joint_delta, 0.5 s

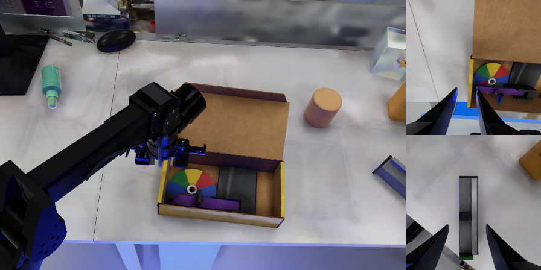R joints -45 130 116 -73 -26 -88, 374 -562 83, 30 29 -91, 69 -72 1, 66. L joints -37 123 115 -75 -6 -38, 367 52 105, 12 2 -99, 3 -100 -2, 34. Camera -4 -1 857, 51 -3 -86, 6 -100 7

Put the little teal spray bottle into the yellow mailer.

R500500500500500500501 L580460429586478563508
